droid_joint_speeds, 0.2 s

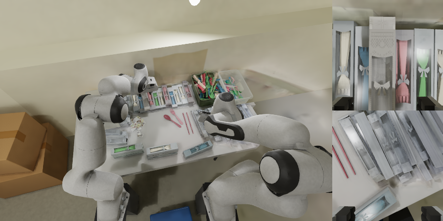R joints 30 -25 -32 -163 -21 139 77, 347 -294 197, -1 -1 -100, -26 -97 1, 69. L joints -9 39 -5 -96 5 136 16, 667 147 107, 2 0 -100, 23 -97 1, 67. Camera -164 -18 1148, 55 1 -84, -1 -100 -2

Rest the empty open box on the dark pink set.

[0.00, 0.00, 0.00, 0.00, 0.00, 0.00, 0.00, 0.10, -0.09, -0.53, -0.02, -0.60, -0.04, 0.08, -0.10, 0.11]
